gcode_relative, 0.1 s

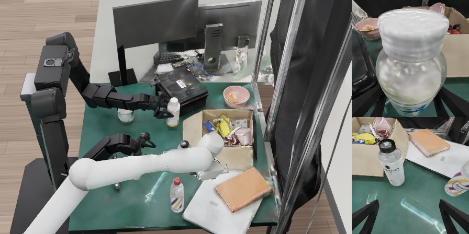R 437 -259 189, 85 0 -53, 1 -100 0, 90. L 535 67 136, 91 -7 -41, -8 -100 -1, 63. Camera 484 -1545 1769, 3 69 -72, 100 -4 0

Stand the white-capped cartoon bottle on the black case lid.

T1 G91 G1 X0.0 Y0.0 Z0.0 A0.0 B0.0 C0.0 S90.5
T2 G91 G1 X3.3 Y7.1 Z22.0 A0.6 B0.0 C1.6 S30.1
